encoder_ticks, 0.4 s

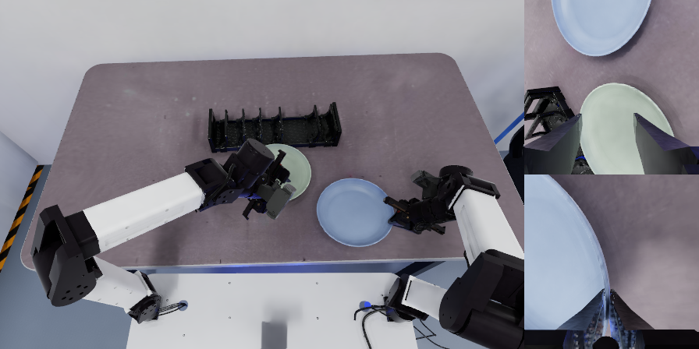R joints -23 71 42 -59 -24 -1, 197 -306 61, 16 36 -92, -32 -86 -40, 3. L joints -51 87 65 -28 5 83, 251 -25 152, 32 -56 -76, -59 51 -63, 41. Camera -87 6 818, 49 2 -87, 1 -100 -2
1788,2858,2531,1373,1779,2032,3,1468,3033,2792,1727,2108,2995,41

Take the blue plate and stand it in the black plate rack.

2105,2909,2751,1349,1896,2401,0,1468,3033,2792,1727,2108,2995,40
